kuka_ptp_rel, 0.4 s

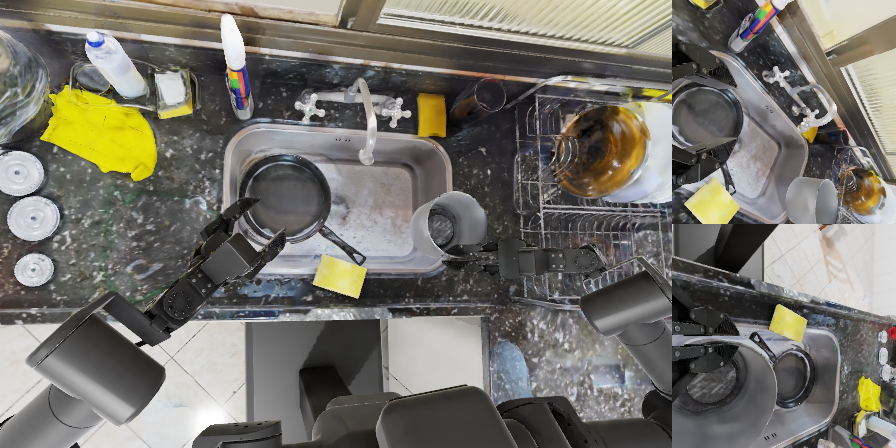R joints 40 -84 -51 -139 -49 37 62, 317 -178 160, 1 65 -76, 100 2 3, 10. L joints 10 75 44 -145 92 66 -6, 384 205 233, 59 -55 -59, -74 -65 -14, 66. Camera 305 210 906, 10 -18 -98, 0 -98 19

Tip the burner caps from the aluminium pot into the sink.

R: PTP_REL {A1 2.87, A2 -12.46, A3 2.65, A4 6.21, A5 -0.42, A6 -16.05, A7 3.14}
R: GRIP(0.0)
L: PTP_REL {A1 1.96, A2 24.67, A3 -4.16, A4 7.12, A5 4.07, A6 -13.70, A7 -7.07}
L: GRIP(54.9)
